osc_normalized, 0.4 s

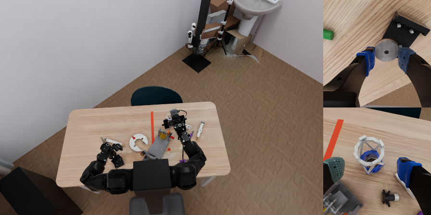R 437 -144 144, 69 14 -71, 20 -98 1, 73. L 217 259 51, -4 1 -100, -72 -70 2, 33. Camera -162 -38 1334, 50 -3 -86, -8 -100 -1

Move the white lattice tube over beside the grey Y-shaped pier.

[0.000, 0.000, 0.000, 0.000, 0.000, 0.000, -0.55, -0.049, -0.061, -0.015, 0.016, -0.007, -0.338, 1.00]
